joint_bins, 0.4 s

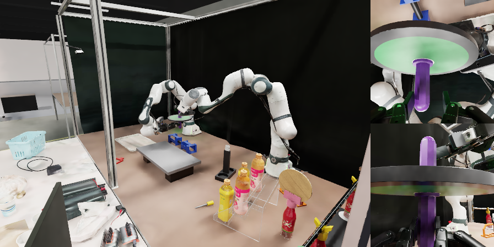R joints -11 41 24 -112 61 71 -147, 347 -186 255, -67 69 27, 71 70 0, 28. L joints -40 17 -15 -100 -68 137 -84, 364 -155 386, -22 -85 -49, 97 -24 -2, 47. Camera 1284 1222 755, -56 -78 -28, -82 58 0

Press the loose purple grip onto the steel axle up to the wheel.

128 128 128 128 128 128 128 0 133 115 132 124 133 116 120 136
